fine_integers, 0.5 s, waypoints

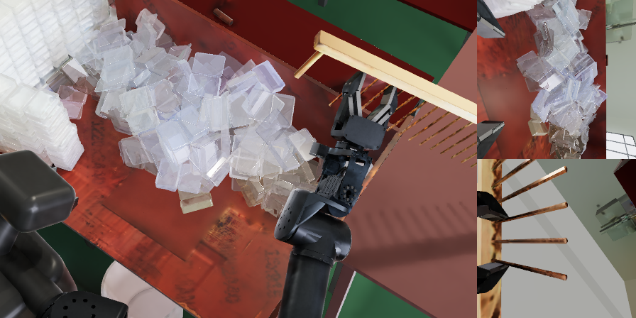R 662 -316 629, 81 30 50, -54 72 44, 61. L 248 233 152, 94 -14 -31, -15 -99 -1, 107. Camera -42 -631 1457, 41 38 -83, 69 -73 0
66250,-31570,62857,998,10764,8024,6071,24772,23298,15195,24776,-1988,17932,10660

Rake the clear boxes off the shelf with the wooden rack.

69370,-44785,60944,1128,10792,7849,1942,24772,23298,15195,24776,-1988,17932,10660
